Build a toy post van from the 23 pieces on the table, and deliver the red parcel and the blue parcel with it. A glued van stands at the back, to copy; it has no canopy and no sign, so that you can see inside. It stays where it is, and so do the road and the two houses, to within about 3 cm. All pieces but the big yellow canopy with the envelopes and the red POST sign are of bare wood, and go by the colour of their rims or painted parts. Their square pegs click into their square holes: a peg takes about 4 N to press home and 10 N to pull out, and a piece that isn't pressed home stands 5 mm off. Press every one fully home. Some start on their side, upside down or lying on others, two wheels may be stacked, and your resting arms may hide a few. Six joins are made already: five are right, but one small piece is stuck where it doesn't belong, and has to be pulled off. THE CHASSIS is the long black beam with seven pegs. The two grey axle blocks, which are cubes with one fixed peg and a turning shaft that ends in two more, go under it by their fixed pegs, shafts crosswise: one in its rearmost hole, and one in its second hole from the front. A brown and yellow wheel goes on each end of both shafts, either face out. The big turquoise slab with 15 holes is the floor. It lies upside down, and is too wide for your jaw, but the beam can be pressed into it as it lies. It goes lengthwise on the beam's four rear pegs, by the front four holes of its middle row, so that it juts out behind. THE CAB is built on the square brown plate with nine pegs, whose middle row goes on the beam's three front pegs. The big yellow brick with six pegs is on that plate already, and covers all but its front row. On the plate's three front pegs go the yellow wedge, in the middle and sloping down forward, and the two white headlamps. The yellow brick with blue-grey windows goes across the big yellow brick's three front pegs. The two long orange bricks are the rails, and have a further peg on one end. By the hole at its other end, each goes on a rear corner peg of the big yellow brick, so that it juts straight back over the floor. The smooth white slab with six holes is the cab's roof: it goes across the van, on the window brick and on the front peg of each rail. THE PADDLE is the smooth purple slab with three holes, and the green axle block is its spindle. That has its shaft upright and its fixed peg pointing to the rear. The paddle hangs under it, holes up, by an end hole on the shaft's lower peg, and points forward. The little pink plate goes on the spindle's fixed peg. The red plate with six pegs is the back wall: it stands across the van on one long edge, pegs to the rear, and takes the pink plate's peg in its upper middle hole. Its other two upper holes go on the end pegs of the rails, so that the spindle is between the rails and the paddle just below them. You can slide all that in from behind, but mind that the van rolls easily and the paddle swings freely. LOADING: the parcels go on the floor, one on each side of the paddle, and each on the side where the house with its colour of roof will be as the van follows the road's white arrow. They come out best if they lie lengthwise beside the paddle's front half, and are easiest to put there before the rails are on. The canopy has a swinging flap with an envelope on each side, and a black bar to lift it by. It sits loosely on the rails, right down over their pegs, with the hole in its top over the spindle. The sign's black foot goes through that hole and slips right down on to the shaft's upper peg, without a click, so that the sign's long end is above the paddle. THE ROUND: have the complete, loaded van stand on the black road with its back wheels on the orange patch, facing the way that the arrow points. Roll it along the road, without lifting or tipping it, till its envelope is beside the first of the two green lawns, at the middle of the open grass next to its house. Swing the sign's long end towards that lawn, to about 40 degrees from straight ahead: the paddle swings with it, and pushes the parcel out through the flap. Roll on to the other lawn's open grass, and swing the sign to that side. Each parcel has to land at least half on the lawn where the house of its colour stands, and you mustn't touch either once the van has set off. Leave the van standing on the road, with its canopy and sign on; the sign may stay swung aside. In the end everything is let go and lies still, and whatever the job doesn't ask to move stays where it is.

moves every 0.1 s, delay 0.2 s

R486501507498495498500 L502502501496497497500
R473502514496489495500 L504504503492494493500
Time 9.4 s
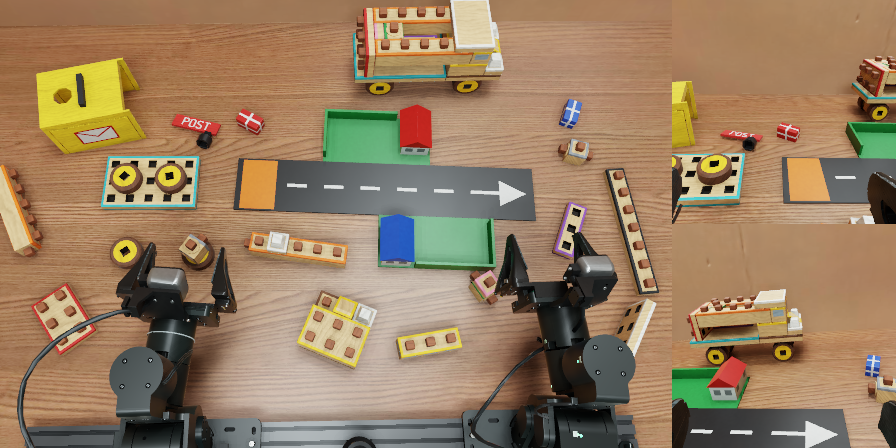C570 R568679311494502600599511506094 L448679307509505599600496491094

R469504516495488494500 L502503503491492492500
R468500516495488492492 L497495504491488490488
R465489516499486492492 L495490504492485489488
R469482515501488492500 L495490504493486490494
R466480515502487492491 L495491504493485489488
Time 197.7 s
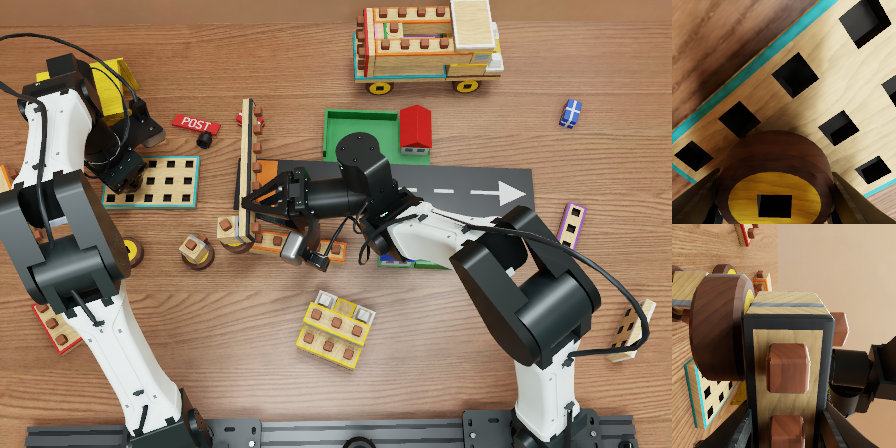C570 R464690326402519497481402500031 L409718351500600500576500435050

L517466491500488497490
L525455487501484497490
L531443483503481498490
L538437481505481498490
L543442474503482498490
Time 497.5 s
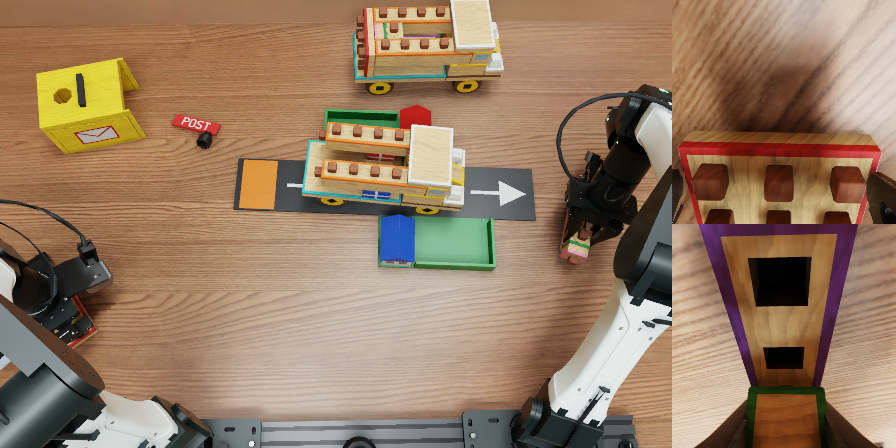C570 R595716319485590458593499464031 L392721294499600500561500421078

L500500500500500500487
L500500500500500500487
L500500500500500500487
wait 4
R497495501501504501490 L499493501
R495491502502508502490 L498486502
R486483501504514505490 L504480505502502497490
R479478500504520507490 L509474508506503495490
R474478498504522508490 L518470512510505493490
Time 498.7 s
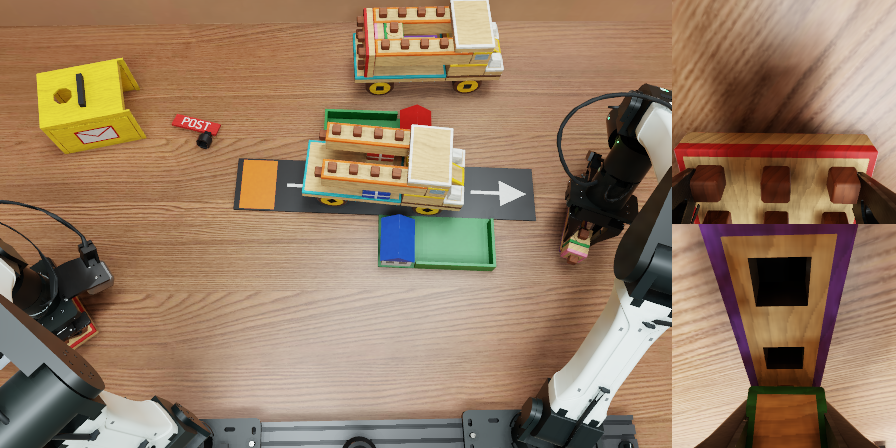C570 R594714320483590460592500461031 L394720293502600497561496421077

R472482498502521509490 L527465515513506492490
R470485497501520510490 L532462517515506491490
R477490498500515508490 L523470517513505494490
R474490497500515508490 L527474516512505493490
R471489496499515509490 L534475513510505492490
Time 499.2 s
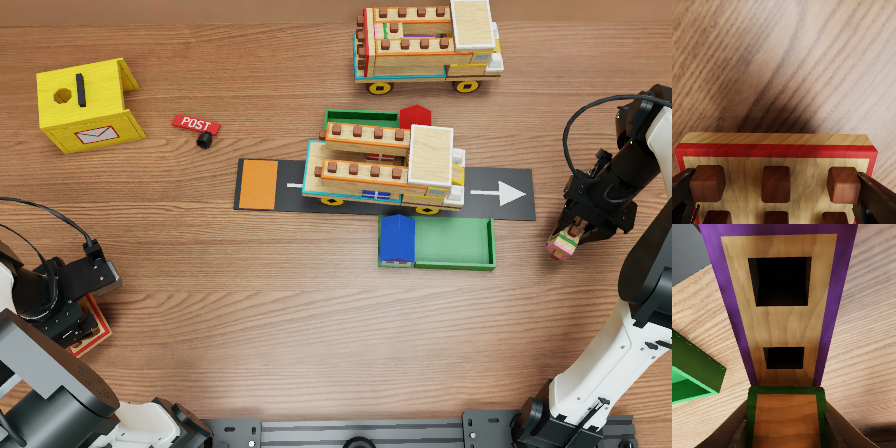C570 R585707318468590470580508441031 L404711293515599504556495417077

R466487496499517510490 L542471512511505491490
R473490499500514508490 L534476511510504493490
R472490498500514508490 L536479508509503492490
R469490497499514509490 L541480506508502490490
R463488495498516511490 L548478505508502489490
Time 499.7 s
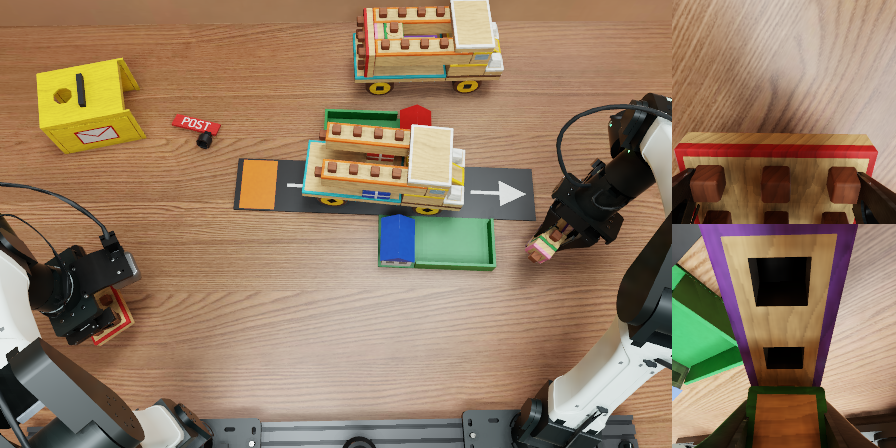C570 R576703315458587474571513430031 L414705295522597510550497414077

R471490499499513509490 L537481506508501492490
R470490498498514510490 L538481506507501491490
R467490497497514511490 L542481505506501490490
R461489494495515512490 L549479505507501489490
R469490498496512510490 L538482504506500491490
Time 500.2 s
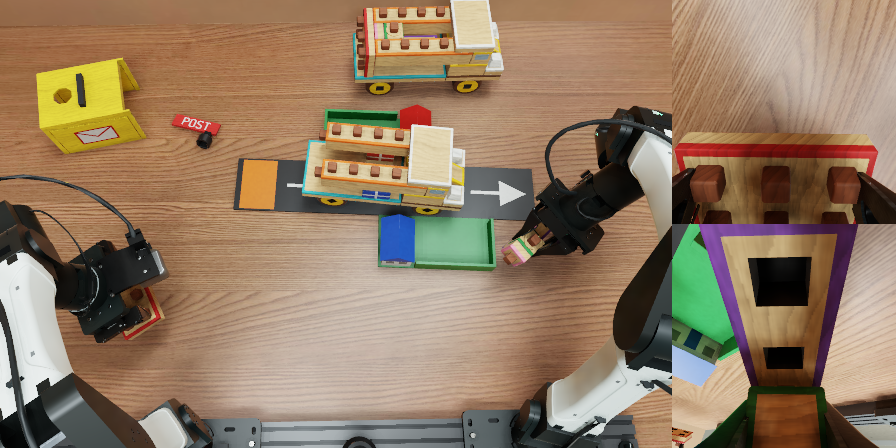C570 R565699312448583479559517421031 L428700296531594513545498411077

R469489498496513511490 L539482503506500490490
R467489496495514512490 L542482502505500489490
R462487493493514514490 L549479502506501488490
R470489497494512512490 L538482502505499490490
R471489498493512512490 L539483501504499489490
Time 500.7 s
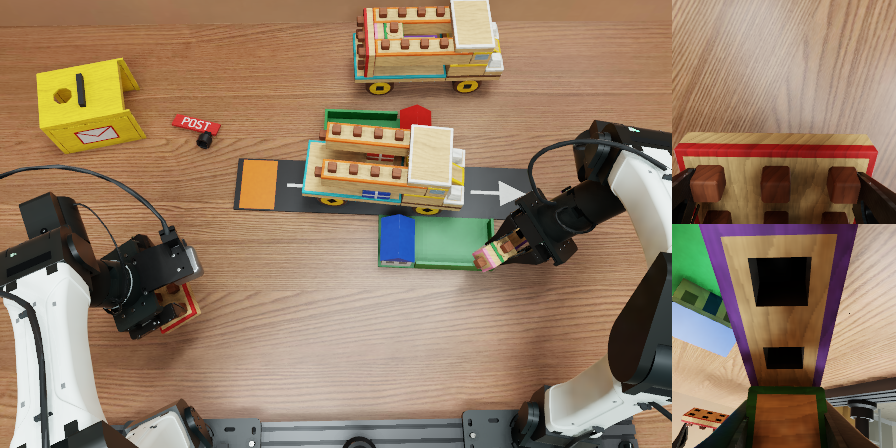C570 R552696308438576482547518413031 L443695297539591517540500409077

R469488497493512513490 L543483501504500489490
R464486494491512514490 L549480501505501488490
R472487497493511512490 L537482502505499490490
R473487498491511512490 L538483501503499489490
R473487498490511513490 L542483500503500488490
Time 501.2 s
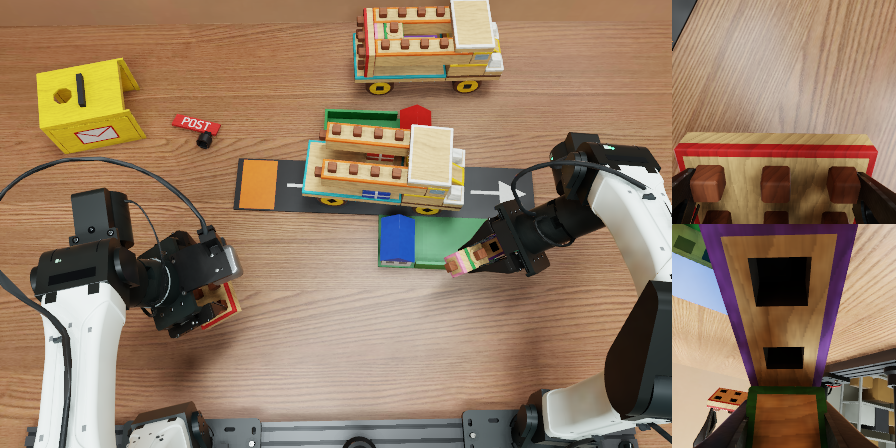C570 R541693305428568485535517408031 L457690297547586520537502407077

R469485496489511515490 L549481500504501487490
R475487497490509513490 L537483498502499489490
R484489500492507510490 L537484497501499489490
R491493502495505507490 L540484497501500488490
R495495503497503505490 L547482497502501487490
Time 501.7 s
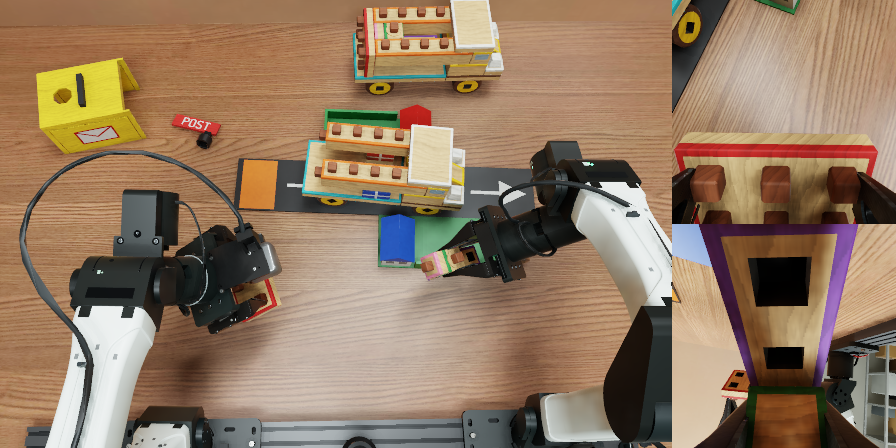C570 R533689303420559486525511404031 L471687299554581523534504406077

R496496502498502504490 L535485495500500489490
R496496503498501504490 L535485494499500489490
R496496503499501504490 L539485496501501489490
R496497503499501504490 L546483496502502488490
R498499503 L532488495500500491490
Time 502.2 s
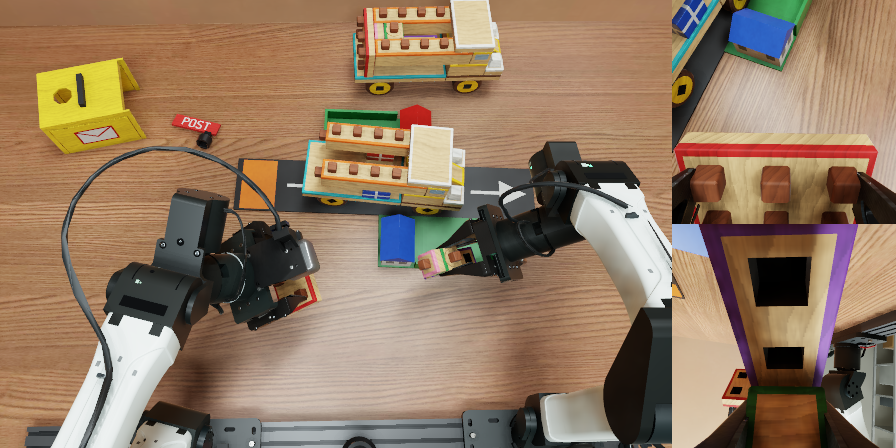C570 R533689303419557487523511403031 L487683300563573525530507405077

R499500502 L530490496499500491490
R500501502 L534490498501501491490
R500502502 L539490498502502490490
R500502502 L530494496499501493490
L524496497499501494490
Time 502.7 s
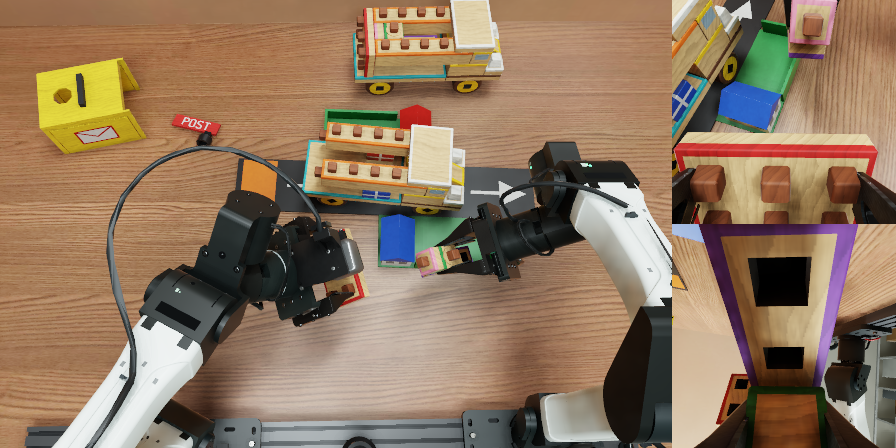C570 R532688304417555487522510403031 L503678300574562526526510404077

L522496499500501494490
L521496499501501493490
L517497498500501494490
L514497497500501495490
L512496497500501496490
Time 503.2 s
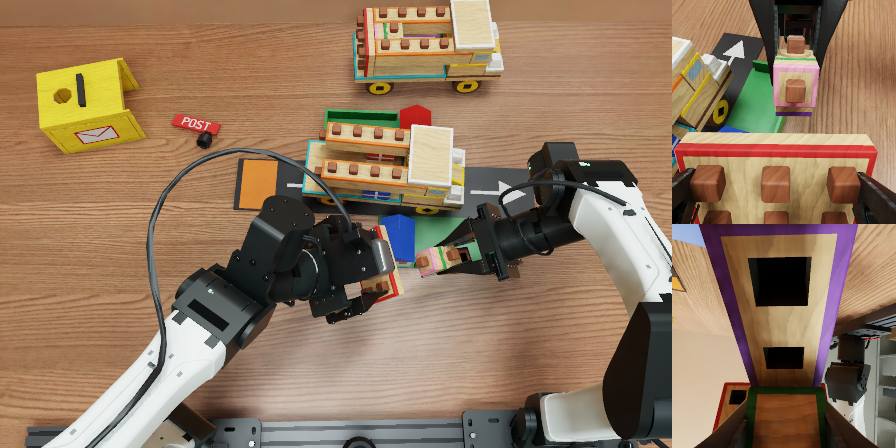C570 R532688304417554487522510403031 L512678300579556526524510403077

L512496497500502497490
L511496498500502497490
L511496498501501496490
L511494498502501496490
L508495496500501497490
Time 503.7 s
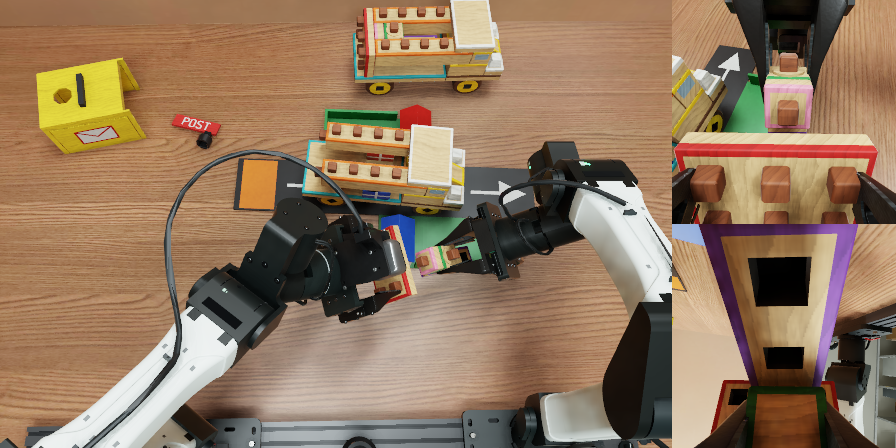C570 R532688304417554487522510403031 L516678301582552525523510403077

L505497497
L503496497
L503495497
L503495497
L503495497
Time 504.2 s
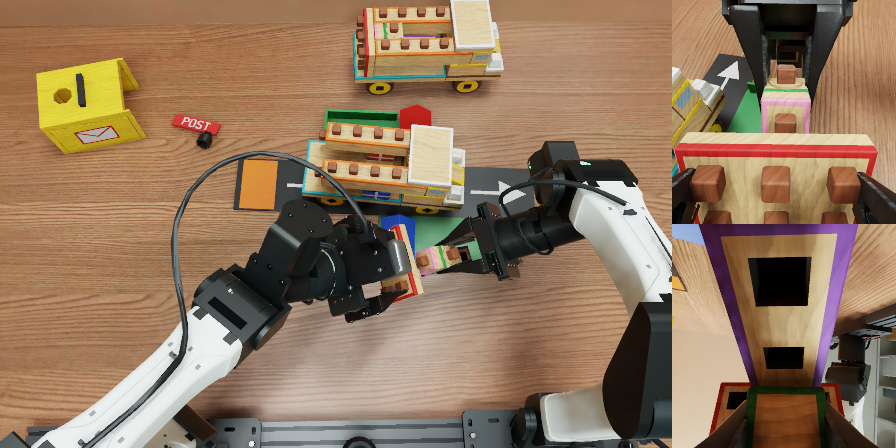C570 R532688304417555487522510403031 L517678301582552525523510403076

L502495498
L501496498
L501496499
L501496499
L500497499
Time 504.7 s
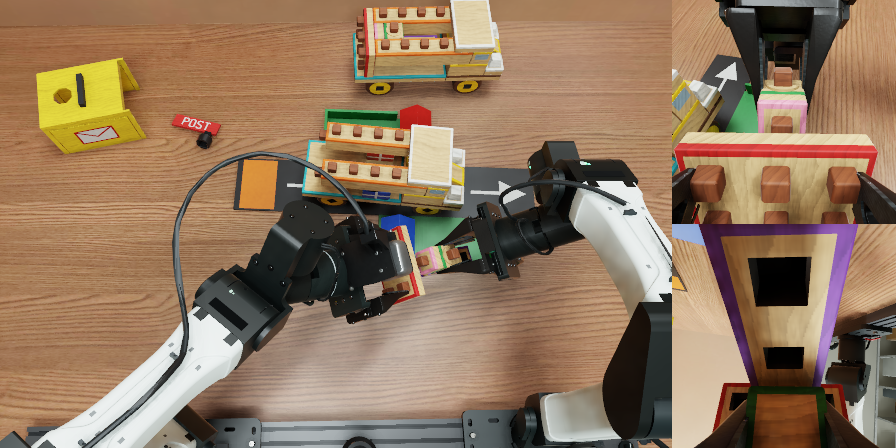C570 R532688304417555487522510403031 L518678300582551524523509403076

L500497499
L500497499
L500498500
hold
hold
hold
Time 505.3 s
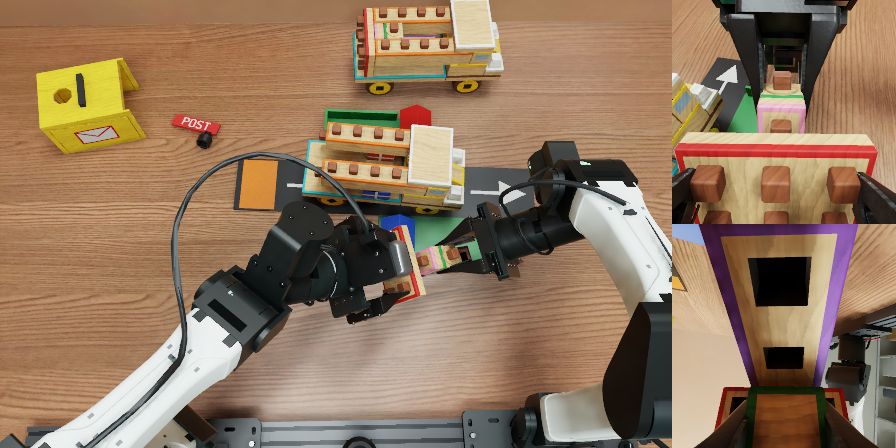C570 R532688304417555487522510403031 L518677300583551524523509403076

L504500500
L506500500
L506501500
L505504502
L504505504
L503506504
L502506504
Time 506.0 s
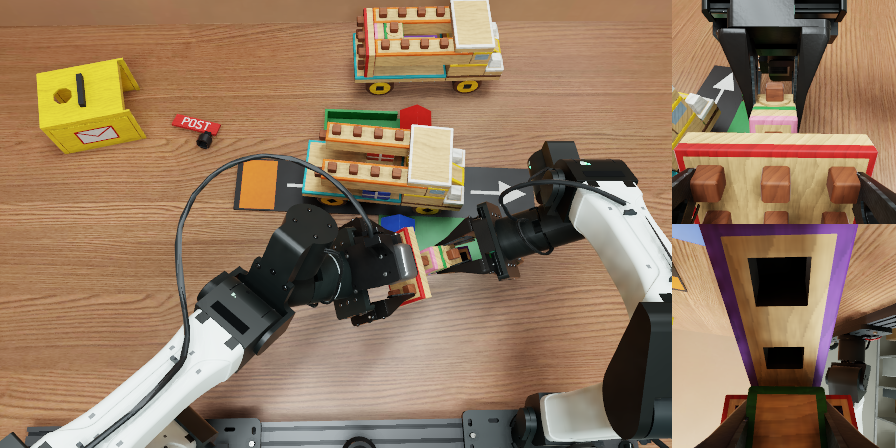C570 R532688304417555487522510403031 L520676299584549523521510403076

L501505504
L501505505
L501505505
L501505505
L501503504
L500500503
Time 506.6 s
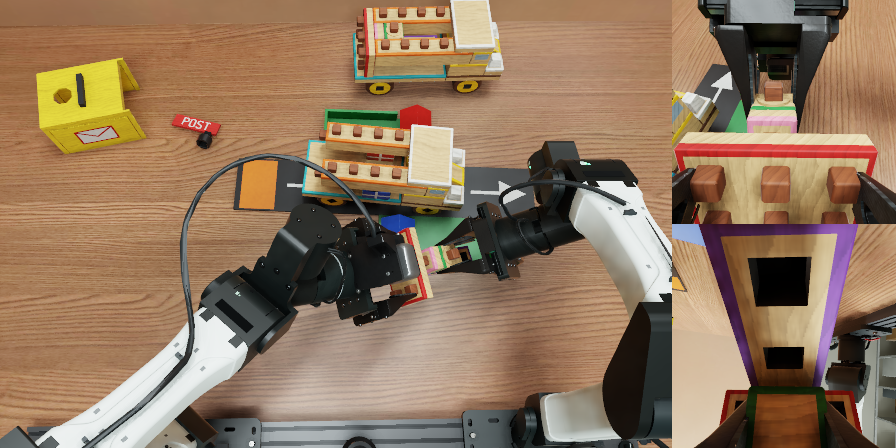C570 R532688304417555487522510403031 L520678299583550523522509403076

L501498502
L501498501
L501497501
L501497501
L501497501
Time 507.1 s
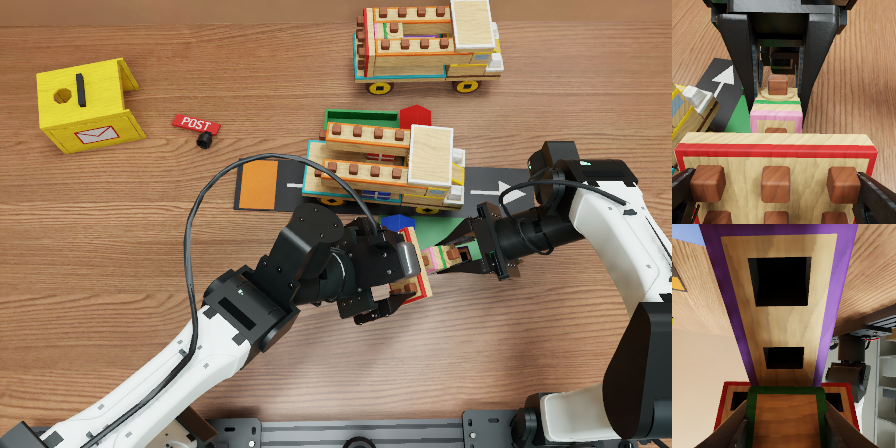C570 R532688304417555487522510403031 L520678300583551524523509403076

L501497500
L501497500
L501497500
L500498501
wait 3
L500500500
L501500500
L502501501
L502501501
L502502500
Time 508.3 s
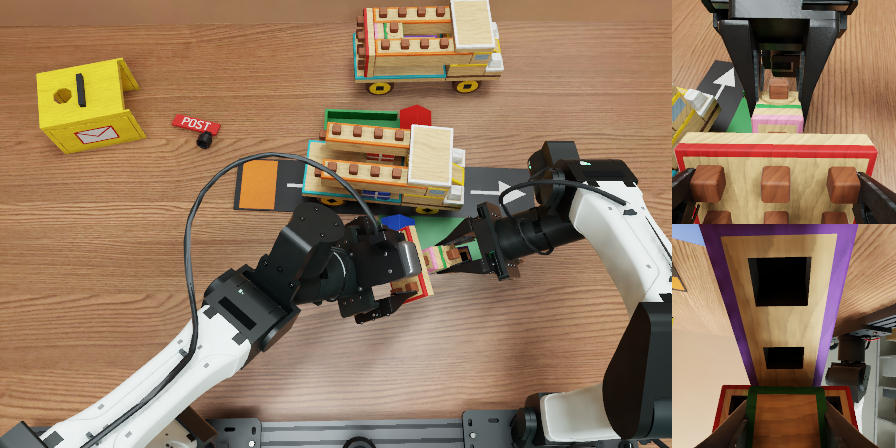C570 R532688304417555487522510403031 L520677300583550524523510403076

L502502500
L502502500
L502503499
L502504499
L502505499
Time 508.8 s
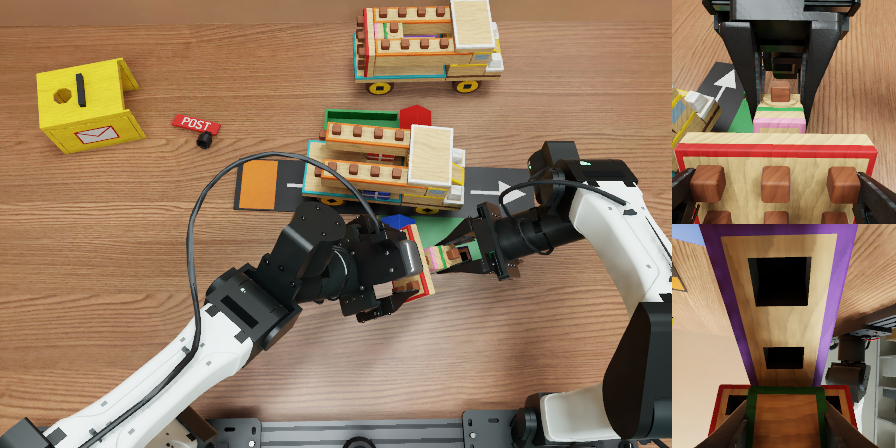C570 R532688304417555487522510403031 L521678301583550524522510403076

L501506499
L500506498
L500506498
L499506498
L499506498
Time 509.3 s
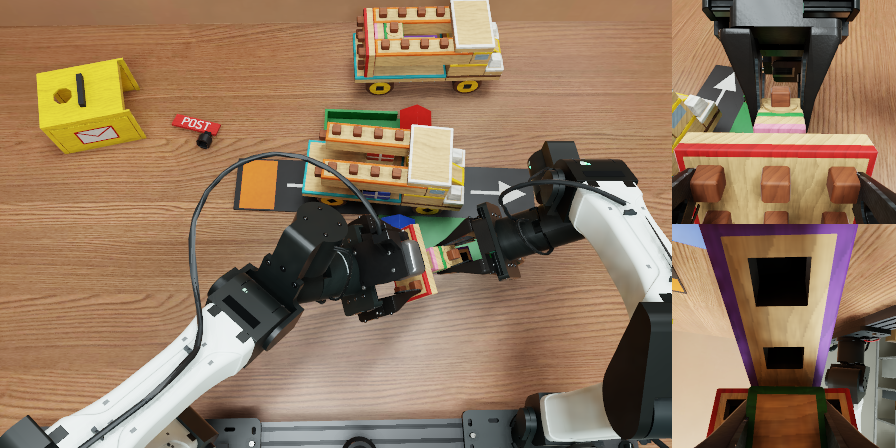C570 R532688304418555487522510403031 L522677301583550525523510403076

L499505498
L499505499
L499505498
L499505498
L499505499
L499505499
L499505499
L499504499
L499503499
R499498500 L500502499
L500502499
L500502499
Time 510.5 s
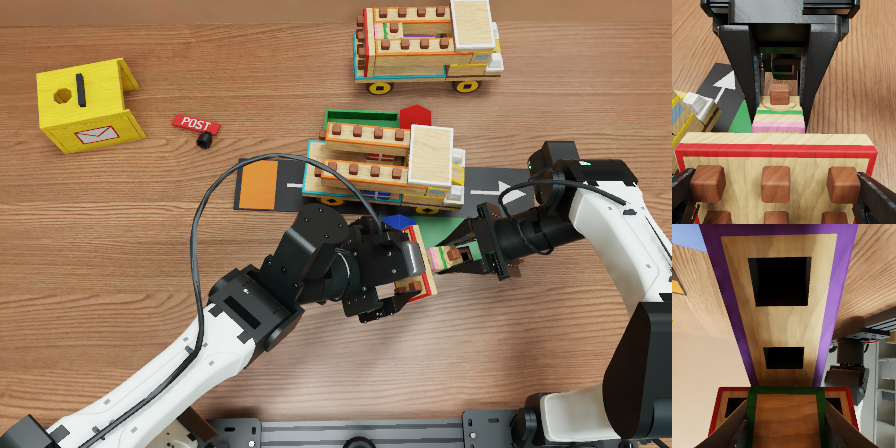C570 R532689304418556487522510403031 L521678300583550525523510403076

hold
hold
hold
hold
hold
hold
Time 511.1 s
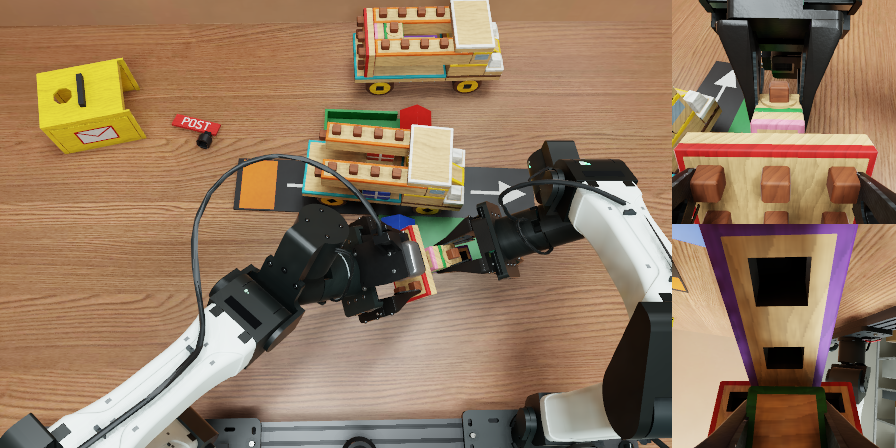C570 R532688304417555487522511403031 L521679301583550525523510403076

R496494499500500503490 L504506500498501501490
R490487498500500507490 L509512501497502502490
R486481498499501511490 L509515500497502503490
R481474497499501515490 L506515498496502503490
R481474497500501515490 L504513497497502503490
R481474498500501515490 L504512497497502503490
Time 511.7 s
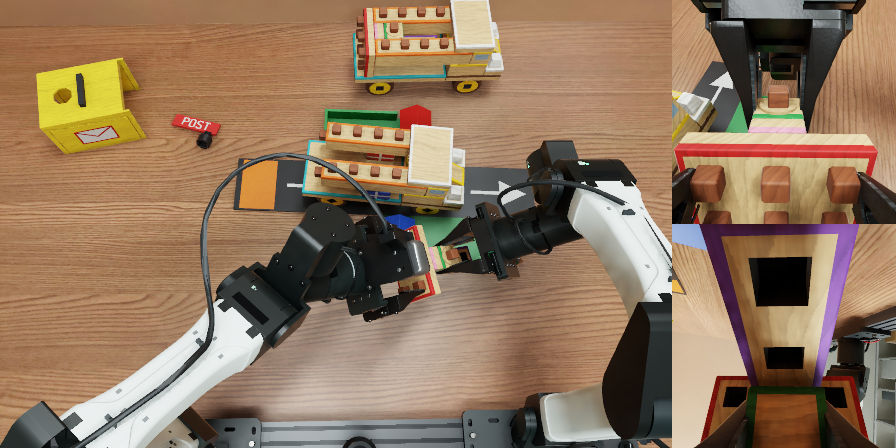C570 R532689304418556487522510403031 L523680301583551524522510403076

R481474498500501515490 L503511497497501503490
R486479498500501512490 L503507498498501502490
R489484499500501510490 L502505499
R491487499501501508490 L502505499499501502490
R491487499501500508490 L502506500
R493489499501500506490 L502504500
R495492500501501505490 L502503500499500501490
R497494500501501504490 L502502501
R499496500501501502490 L501501501
R501498501501500501490 L501499502500500501490
R501499501 L501499502
L501499502
L501499502
L501499502
L501499502
L501499502
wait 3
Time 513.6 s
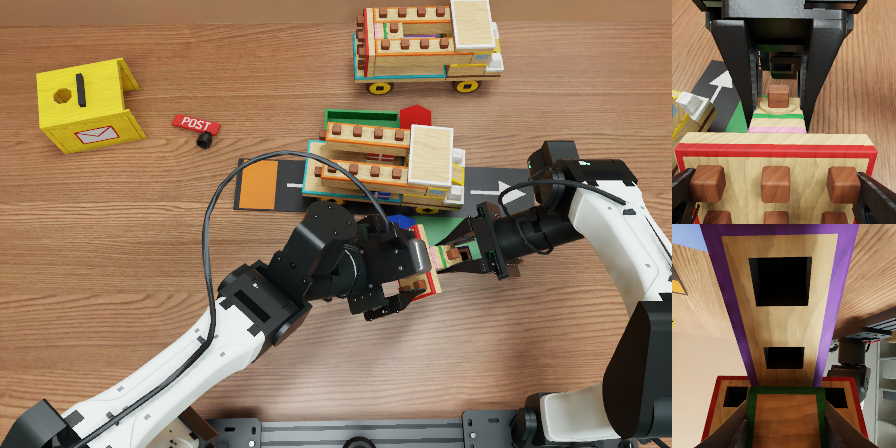C570 R532689304418555487522510403031 L523680301583551524522509403077

hold
L500500500500500500518
L500500500500500500518
L500499501501500499512
L500497502
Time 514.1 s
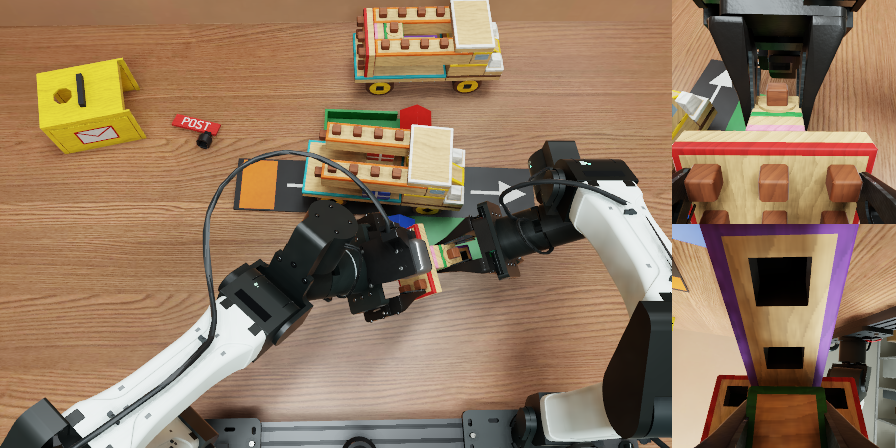C570 R532688304417555488521511403031 L523681301582552523521509403092

L499497502
L499497502
L498497501
L497496501
L495495499
L494493498
L490491496
L487489495
R501502499 L477483492
R503503500499501497490 L469476489
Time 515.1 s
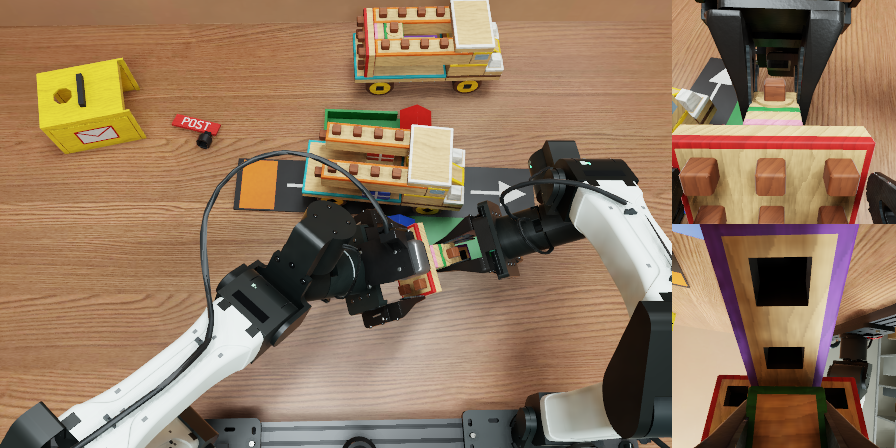C570 R531687304416553488522512403031 L522680301582553524522509403092

R503503500499501497490 L473475489502502498500
R503503500499501497490 L485479491501502504500
R502503500499501497490 L495484494498502512500
R502503500 L502480501500500515500
R502502500 L506479506502499517500
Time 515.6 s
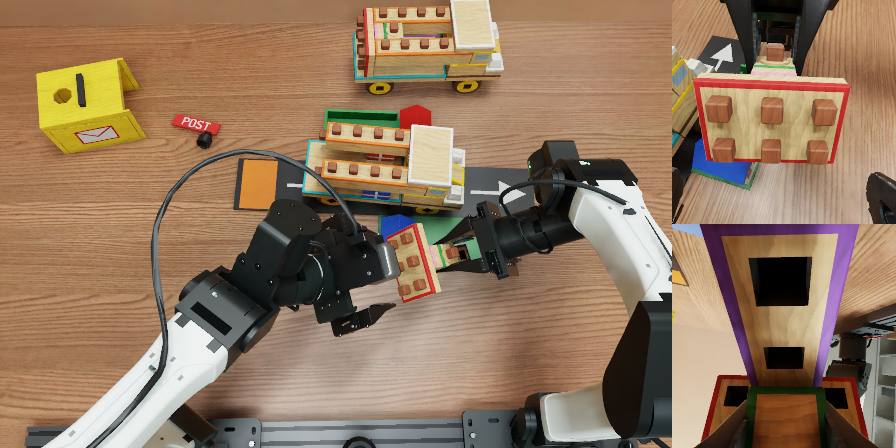C570 R532688304417554487522511403031 L512676297577561520523504403092

L507483507501498519500
L508485509501497520500
L510485510502496521500
L510486510502496521500
L511488511501495520500
